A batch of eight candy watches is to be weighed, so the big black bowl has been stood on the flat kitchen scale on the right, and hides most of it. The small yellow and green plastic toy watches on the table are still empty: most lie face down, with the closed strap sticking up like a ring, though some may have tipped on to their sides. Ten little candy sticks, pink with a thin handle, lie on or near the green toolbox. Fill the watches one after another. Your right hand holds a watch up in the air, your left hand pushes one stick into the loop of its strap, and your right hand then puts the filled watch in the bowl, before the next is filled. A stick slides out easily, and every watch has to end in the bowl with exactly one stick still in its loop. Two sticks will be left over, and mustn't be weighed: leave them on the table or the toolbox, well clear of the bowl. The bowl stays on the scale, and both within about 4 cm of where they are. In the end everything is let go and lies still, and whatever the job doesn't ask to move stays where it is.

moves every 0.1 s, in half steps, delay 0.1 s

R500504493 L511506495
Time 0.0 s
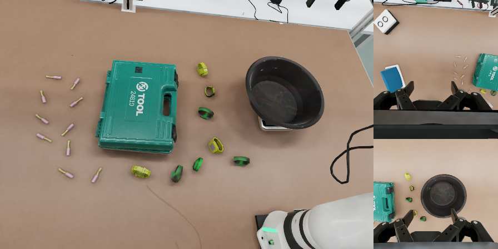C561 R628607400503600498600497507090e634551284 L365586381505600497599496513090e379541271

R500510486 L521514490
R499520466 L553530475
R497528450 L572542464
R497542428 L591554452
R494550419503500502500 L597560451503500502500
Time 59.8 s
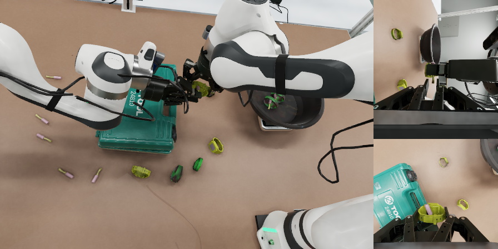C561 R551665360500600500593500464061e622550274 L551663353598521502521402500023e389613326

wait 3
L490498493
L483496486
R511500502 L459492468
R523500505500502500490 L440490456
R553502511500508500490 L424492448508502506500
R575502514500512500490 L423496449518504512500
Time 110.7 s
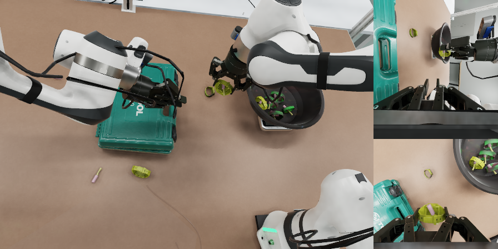C561 R575667366500600500590500456061e642551279 L536660345590543503543410501023e403562299

R609510527502514501490e541502482 L457492489499502542500
R609510527502514501490 L456492490497500544500
R609508527500516500490 L456490490497500544500
R611508528500516500490 L457490493497498544500
R613510529502516501490 L456490497499498542500
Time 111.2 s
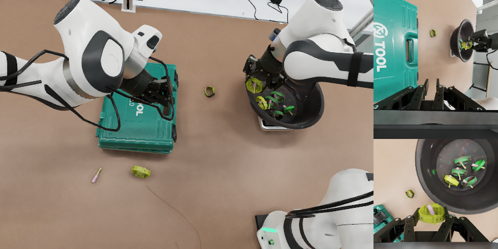C561 R606670373500600500582499443061e653552276 L526657342569572501572431502023e408552283

R610510529502516501490 L460492500500500543500
R610510529502516501490e497498498 L461488498499500542500
R609510531500516500490e482496505 L461484501500498540500
R608516533501514498490 L457484500500498540500
R606522532501512498490 L457484500501498542500
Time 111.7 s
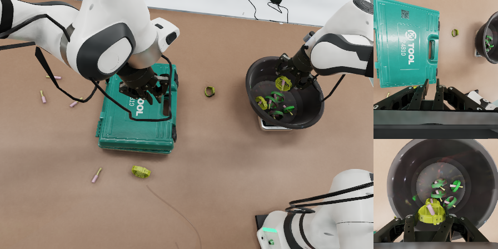C561 R636673381500600500572499431061e656552276 L515655341538592500592462502023e410550277

R601540528502512501490 L456482502500500540500
R595554527502510501490 L456484505501500539500
R561576521501508503490 L459484504501500532500
R538584515 L465482503501498524500
R511586509 L473488501499498516500
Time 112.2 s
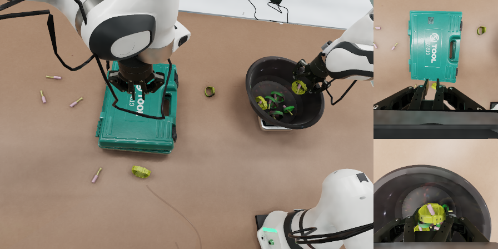C561 R659687386499600500565500424061e666559283 L503651341506600499600494502023e414552278

R503582507 L483492503501500510500
R498562503 L496498502
R499542504
R501518503
R498512503
